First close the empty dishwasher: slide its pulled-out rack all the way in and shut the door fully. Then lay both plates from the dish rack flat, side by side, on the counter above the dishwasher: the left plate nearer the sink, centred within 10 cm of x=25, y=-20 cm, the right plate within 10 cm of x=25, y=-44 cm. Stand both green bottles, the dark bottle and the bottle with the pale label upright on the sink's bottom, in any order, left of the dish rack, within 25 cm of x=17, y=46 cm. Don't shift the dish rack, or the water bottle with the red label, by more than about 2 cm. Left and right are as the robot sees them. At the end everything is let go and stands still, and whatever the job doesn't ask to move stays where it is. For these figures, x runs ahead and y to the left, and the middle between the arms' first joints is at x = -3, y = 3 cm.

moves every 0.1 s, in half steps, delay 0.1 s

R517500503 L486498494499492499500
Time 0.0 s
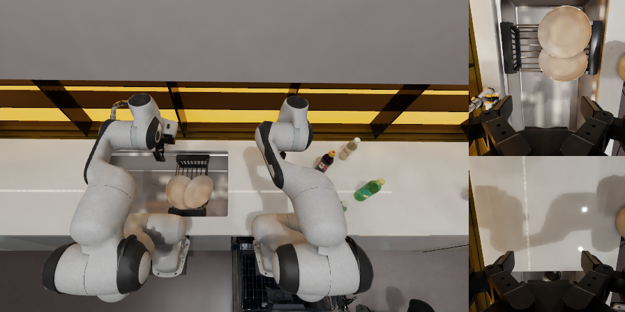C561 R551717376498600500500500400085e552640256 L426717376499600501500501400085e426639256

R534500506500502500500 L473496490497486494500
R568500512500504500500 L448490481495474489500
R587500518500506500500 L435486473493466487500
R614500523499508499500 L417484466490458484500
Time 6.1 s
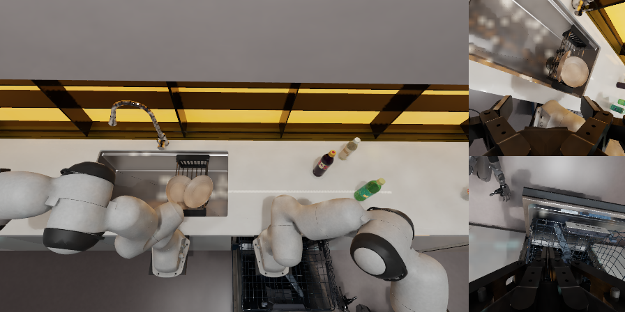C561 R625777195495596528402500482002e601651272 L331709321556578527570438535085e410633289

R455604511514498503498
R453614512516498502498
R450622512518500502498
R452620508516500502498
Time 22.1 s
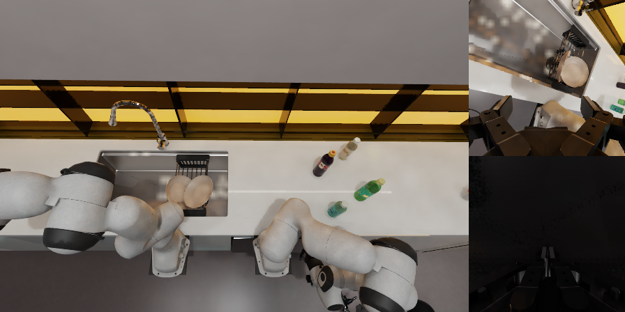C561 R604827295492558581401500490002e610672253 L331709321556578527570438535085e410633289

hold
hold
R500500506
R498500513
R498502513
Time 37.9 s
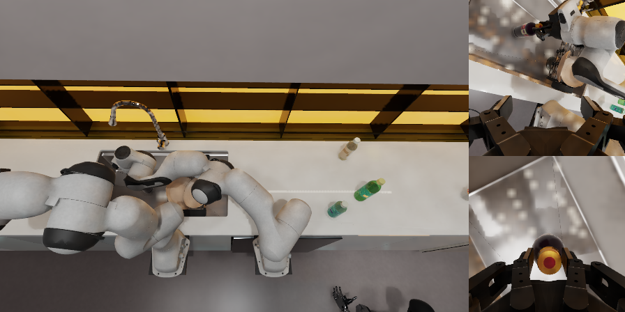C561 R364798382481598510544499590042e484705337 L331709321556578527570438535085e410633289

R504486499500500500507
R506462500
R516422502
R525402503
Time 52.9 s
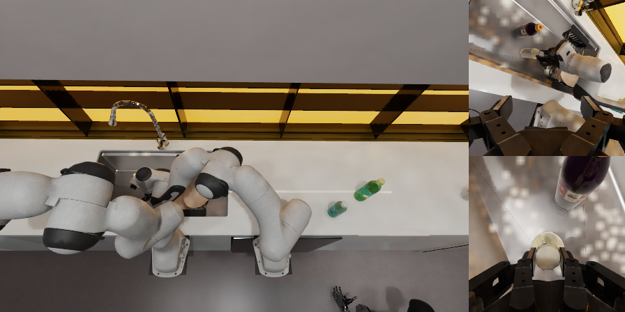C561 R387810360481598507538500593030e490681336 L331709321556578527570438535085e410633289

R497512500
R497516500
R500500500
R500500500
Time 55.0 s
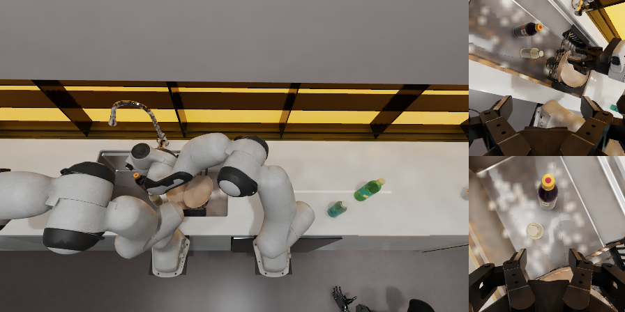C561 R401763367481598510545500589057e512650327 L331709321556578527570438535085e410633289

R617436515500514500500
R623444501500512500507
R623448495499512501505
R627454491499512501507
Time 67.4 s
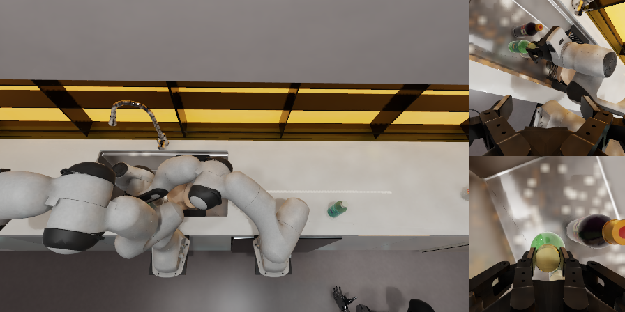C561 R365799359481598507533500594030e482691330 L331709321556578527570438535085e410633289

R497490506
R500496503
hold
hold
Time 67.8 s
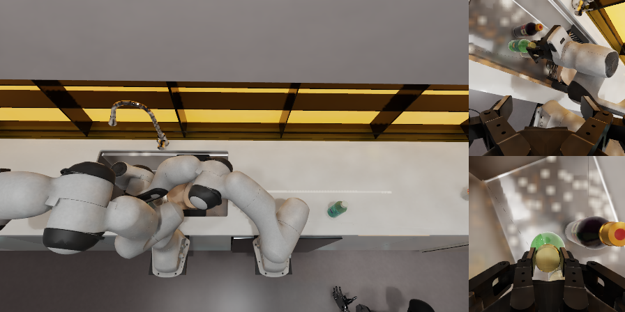C561 R365798360481598507534500594030e482691330 L331709321556578527570438535085e410633289

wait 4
R500506500
R500512500
R500514500
R497514500
R497512500
R499510501
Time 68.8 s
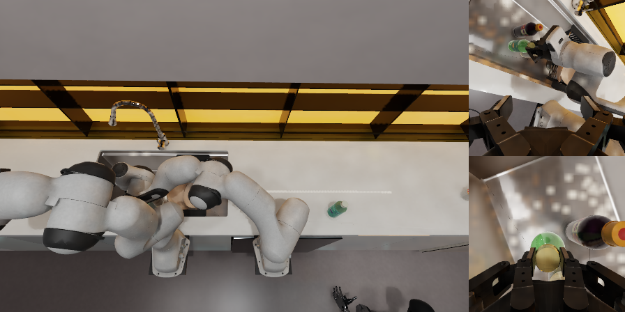C561 R365800360481598507534500594030e482692330 L331709321556578527570438535085e410633289

R499512501
R499512501
R497512500
R497514500
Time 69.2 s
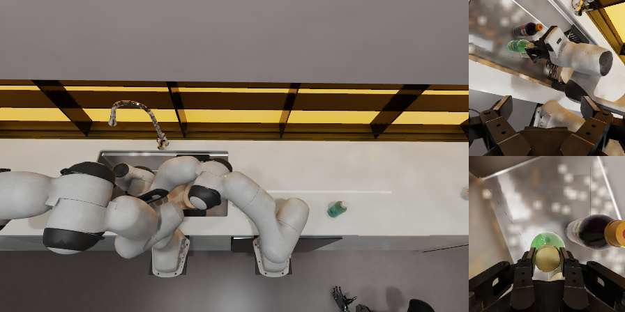C561 R365802360481598507534500594030e482693330 L331709321556578527570438535085e410633289

R496514501
R499514501
R500520500
R500500500
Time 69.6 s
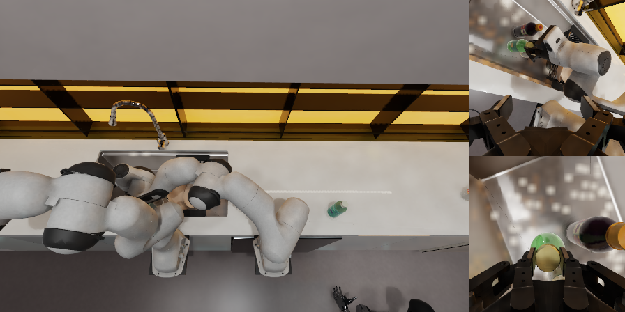C561 R364803360480598507534500594030e481695330 L331709321556578527570438535085e410633289

hold
hold
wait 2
R500500500500500500522
R500500500500500500522
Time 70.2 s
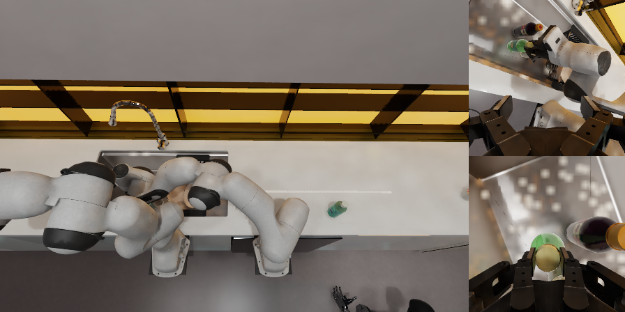C561 R364803360481598507534500594030e481695330 L331709321556578527570438535085e410633289

R500500500500500500522
R501504499500500500514
R506484500500500500506
R507460502
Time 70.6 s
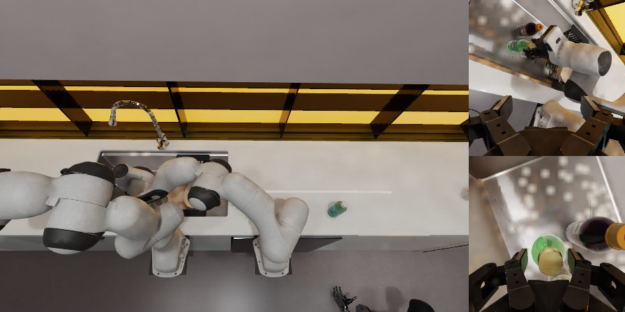C561 R364802360481598507534500594052e482693330 L331709321556578527570438535085e410633289

R513420502
R518400502
R539384506
R559382512497502500500
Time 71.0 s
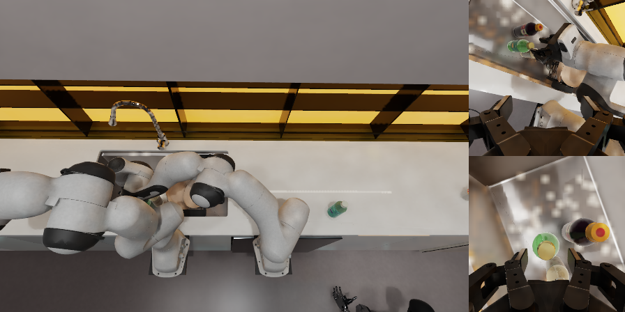C561 R366785361480598508534499594052e486681329 L331709321556578527570438535085e410633289

R593402519497508500500
R611422520499512499500
R626442521500512500506
R626448518499512501506
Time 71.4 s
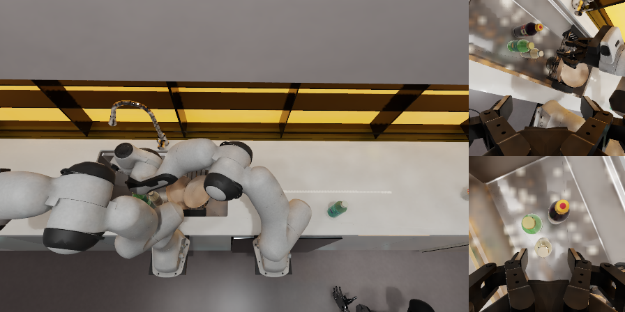C561 R385765366482598509540500592053e501660328 L331709321556578527570438535085e410633289

R631454512499514501507
R631456507500514500500
R632460492500518500507
R633462485499522499505
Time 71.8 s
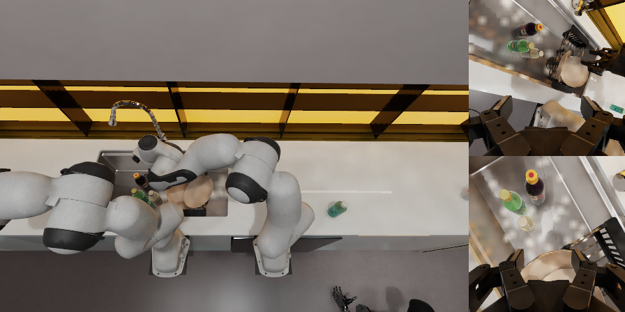C561 R412755369483598510551500586062e519643320 L331709321556578527570438535085e410633289

R633466480499522499508
R633468477500520500505
R635472478500520500509
R636474485500522500506
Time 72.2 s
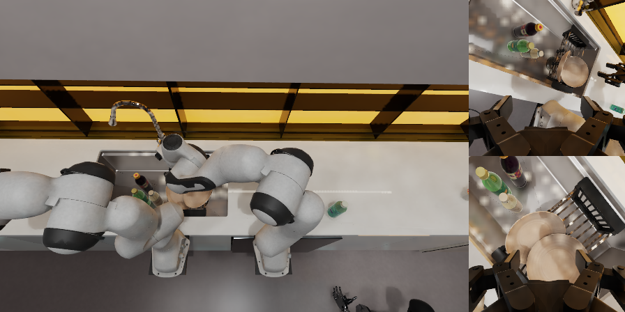C561 R439748366486598512564500577073e536633302 L331709321556578527570438535085e410633289

R637476501499526499506
R637478509499530499500
R635486528497540497500
R632490539497548497500e524508438
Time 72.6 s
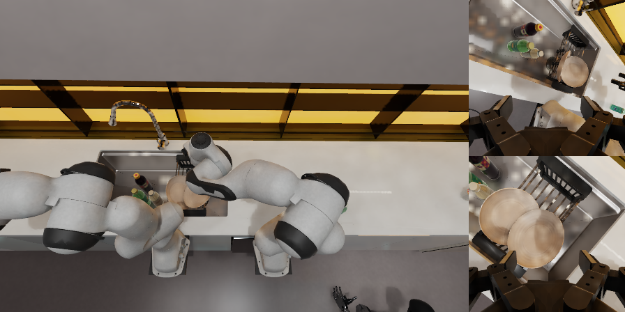C561 R468743367489598514580501560080e550631284 L331709321556578527570438535085e410633289

R629494545497550497500e509510449
R629494542497548497500
R632496533499540499500
R635494533500534497500
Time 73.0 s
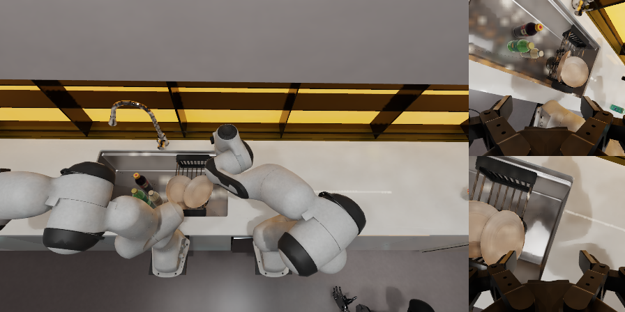C561 R494741376494599514596501528080e553633273 L331709321556578527570438535085e410633289

R640496529500532497500
R635496525500530497500
R637496524499528499500
R640496521499528499500
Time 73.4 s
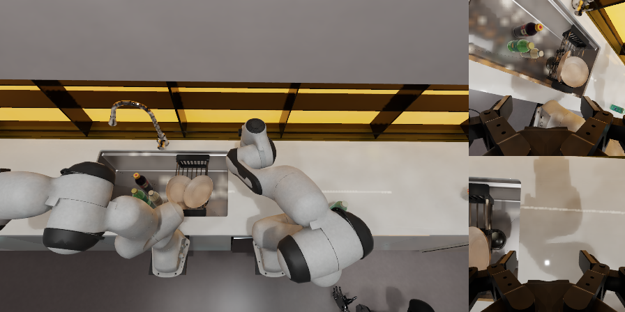C561 R523740382498599515600501504080e554635267 L331709321556578527570438535085e410633289

R640496512497530497500
R640498504499534496500
R636496485497538497500
R636496474499538499500
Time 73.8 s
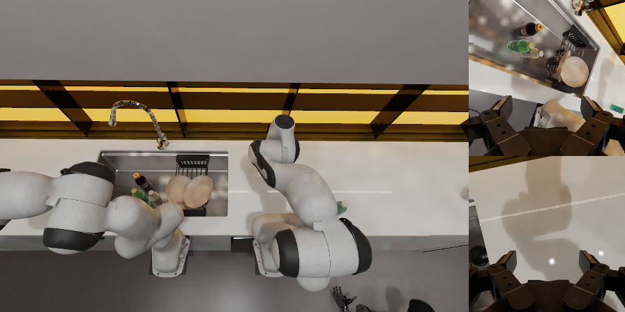C561 R551739385502599513598501479080e551636264 L331709321556578527570438535085e410633289

R631494454499538499500
R627496441499538499500
R615496420497536497500e473528446
R608496410497534497500e467534443
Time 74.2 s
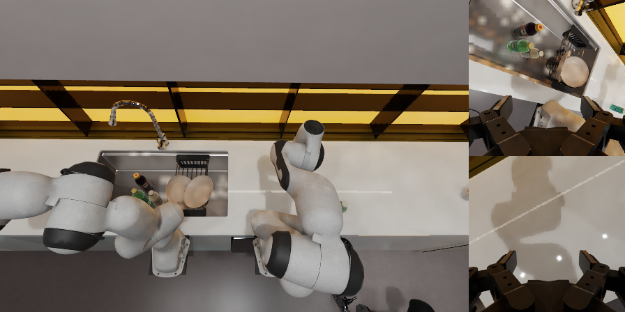C561 R578738375504599511588502452080e546639258 L331709321556578527570438535085e410633289

R595496397499534499500
R591496390499532499500
R590498388499532499500
R592500394499532499500
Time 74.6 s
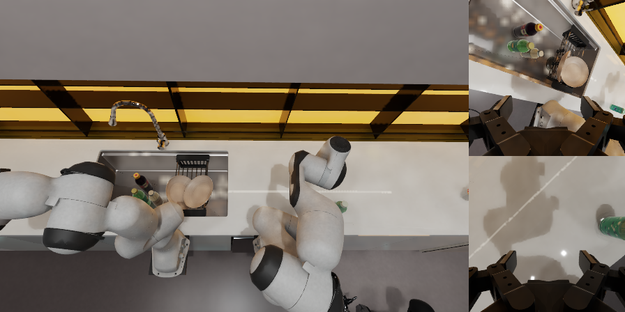C561 R595737357506599510575501434080e538646248 L331709321556578527570438535085e410633289

R605508407497532500500
R613512416496532499500
R614518440496530499500
R608520459499528499500e551450559
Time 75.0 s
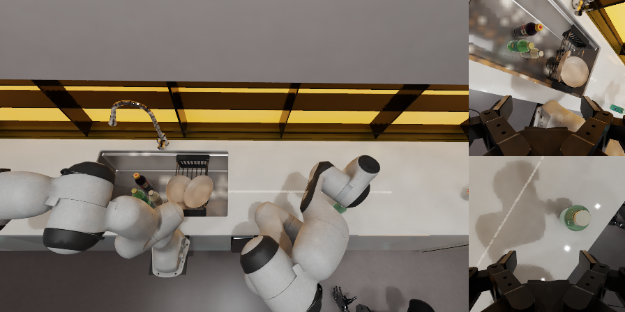C561 R619738335508599507554501416080e530646251 L331709321556578527570438535085e410633289

R582520479499520499500e556460546
R562514487497514500500
R527506496497506500500
R511502500
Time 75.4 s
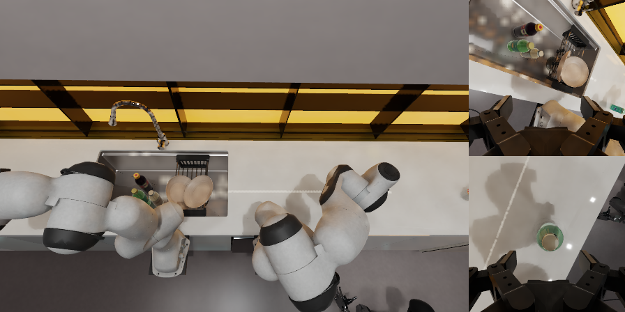C561 R634741331509600505542501409080e538639260 L331709321556578527570438535085e410633289

hold
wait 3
R500518500500500497491
R501536499500500497491
R501558496499500499481
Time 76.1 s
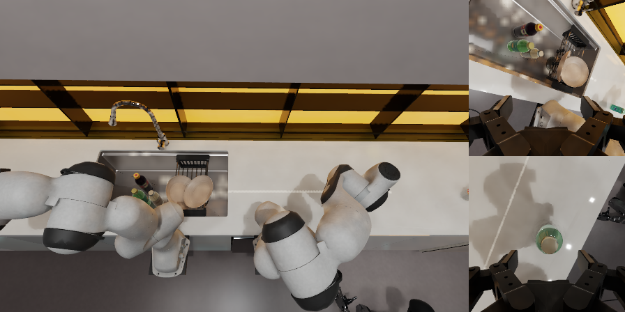C561 R634743331509599505542500409074e540638262 L331709321556578527570438535085e410633289

R504564496500500500487
R506556500500500500481
R503548500500500500490
R503524500499500499489
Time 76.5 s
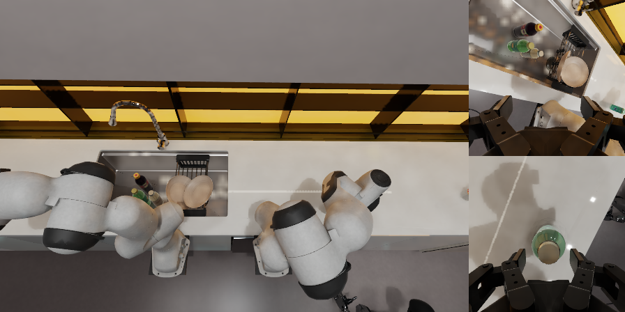C561 R634755331509599505541501409053e545635267 L331709321556578527570438535085e410633289

R503508500
R503498500499500499460
R501498499500500500460
R501500499500500500460
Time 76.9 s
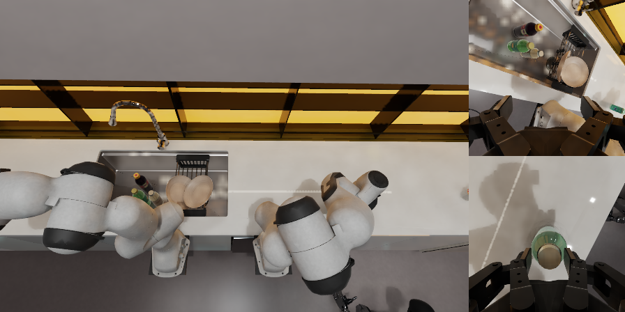C561 R635757331510599505541500409038e547634269 L331709321556578527570438535085e410633289

R501500499500500500466
R500500500500500500470
R500500500500500500470
R500478500500500500470
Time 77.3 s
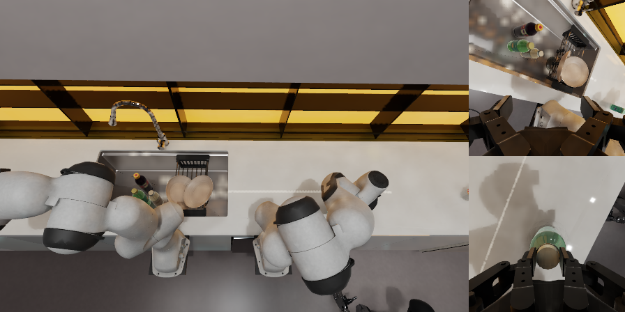C561 R635757331510599505541500409030e546635269 L331709321556578527570438535085e410633289

R500456500
R490418515500496500490
R478402529500494500490
R448428570499478501490
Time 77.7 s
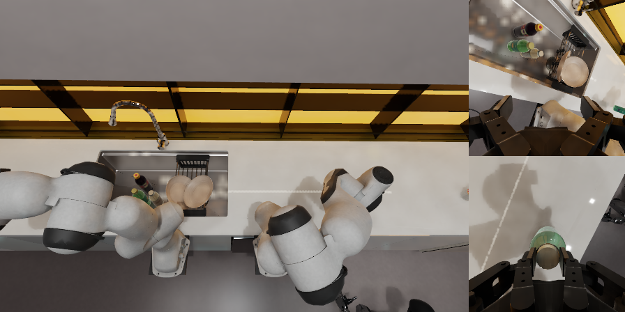C561 R634747332510599505543500410030e543637264 L331709321556578527570438535085e410633289

R429462599499462501490
R414494619501458501490
R422496615503462500490
R420496608500458500490
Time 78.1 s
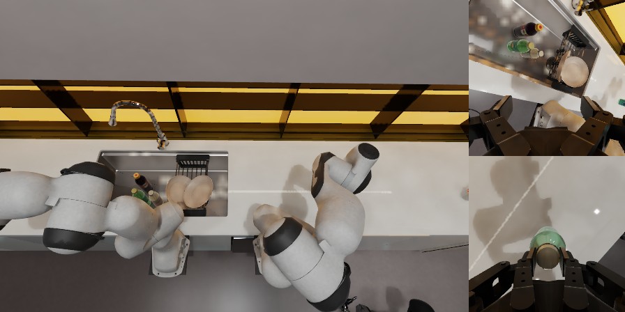C561 R619740352508599507565500424030e544638260 L331709321556578527570438535085e410633289

R413500606499454501490
R402496597501454501490e545490521
R394496583503454500490e538494513
R381496564501456501490
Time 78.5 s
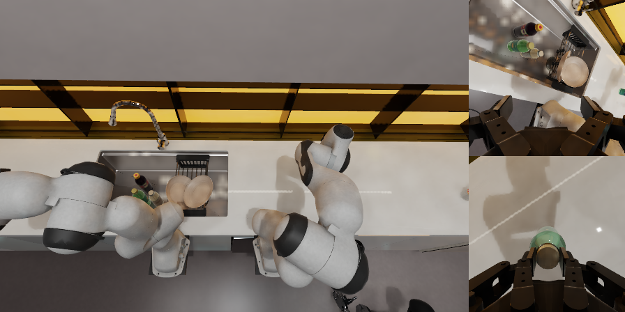C561 R599740373506599508587499451030e552636264 L331709321556578527570438535085e410633289

R373498556501458501490
R371498542501460501490
R369498532501462501490
R367498517501462501490
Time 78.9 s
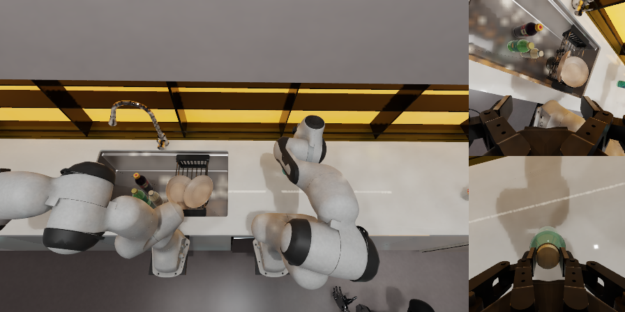C561 R573740383503599510598499481030e557636266 L331709321556578527570438535085e410633289

R363496510501464501490
R363496502501468501490
R363496499501470501490
R363498496501470501490
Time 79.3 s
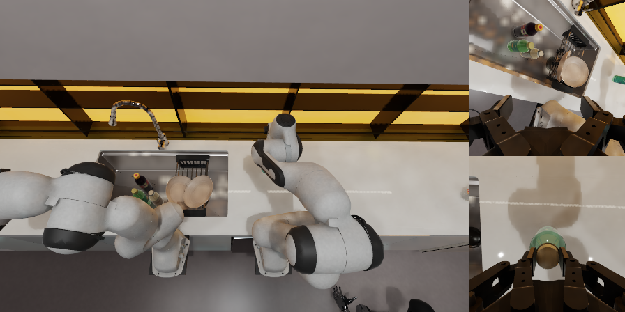C561 R545740384500599510600500508030e560635267 L331709321556578527570438535085e410633289

R361498495500470500490
R361498495499468501490
R361496495500466503490
R363496491500464503490
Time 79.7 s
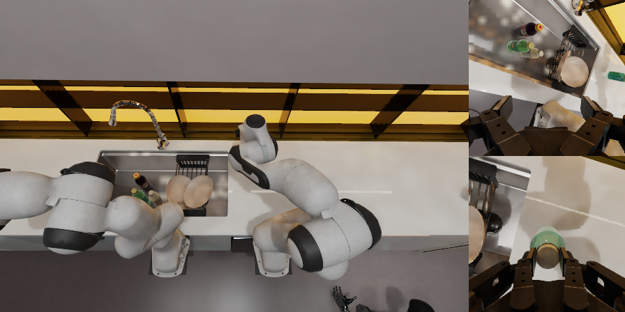C561 R516740382497600510595499532030e560634273 L331709321556578527570438535085e410633289

R363498488501462501490
R363498482500462500490
R363498482499462501490
R365496478499462501490
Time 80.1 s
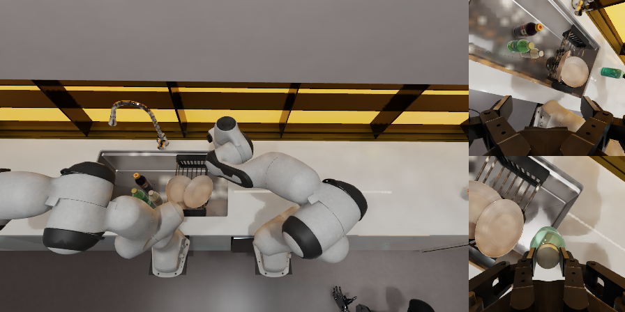C561 R488740378495599509582499558030e555632284 L331709321556578527570438535085e410633289

R363496479500464503490
R362496486500470503490
R361498495499476501490
R361498509499484501490
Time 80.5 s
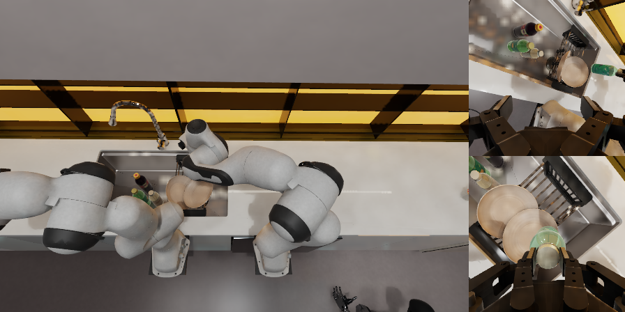C561 R459740373492599507565500576030e545631295 L331709321556578527570438535085e410633289

R363496516500488500490
R362496524501492499490
R362496527499492499490
R364496532499492499490
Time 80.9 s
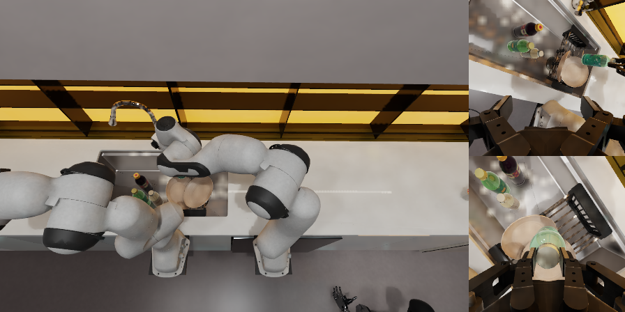C561 R431740376491599506557500582030e530636310 L331709321556578527570438535085e410633289

R364496534500492500490
R362506530501492499490
R362518524500492500490
R387558512499492499490
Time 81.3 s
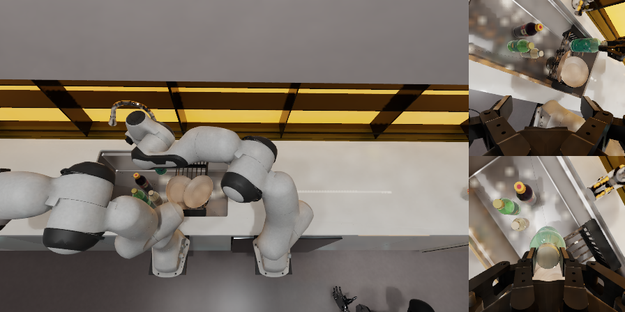C561 R403742382491599505552500586030e512649324 L331709321556578527570438535085e410633289

R411588503500490500490
R452620496
R469626499
R491628506
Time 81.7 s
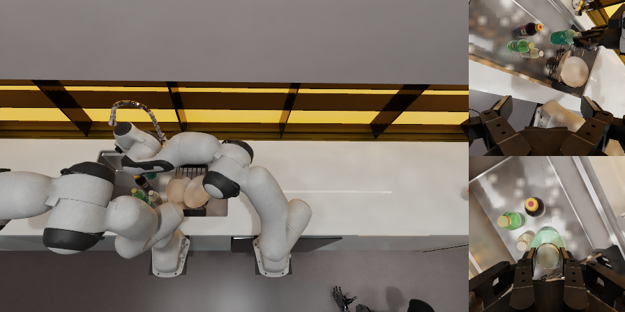C561 R388763381491600504547500588030e498665332 L331709321556578527570438535085e410633289

R494630503
R496630501
R496632501
R494614506
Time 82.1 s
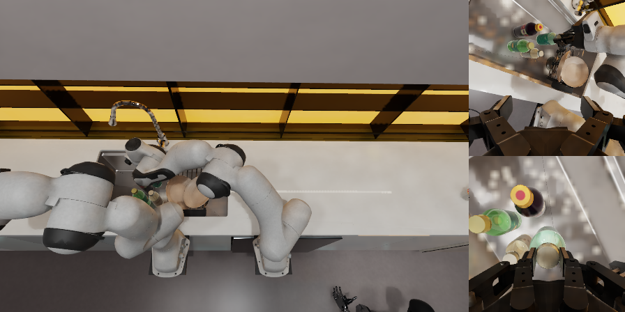C561 R388791381491600504547500588030e492678335 L331709321556578527570438535085e410633289

R494602506
R493568504
R493548504
R493516504
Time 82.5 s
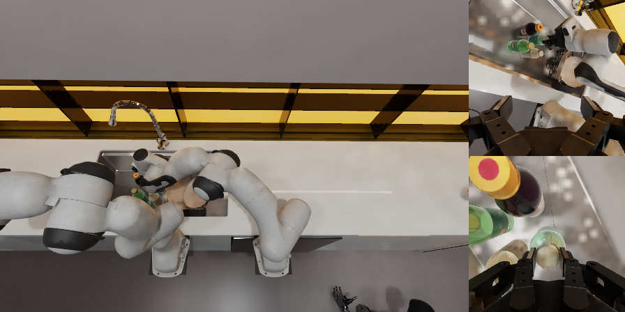C561 R388811381491600504547500588030e487690337 L331709321556578527570438535085e410633289

R496500504
R497494503
R499496501
hold
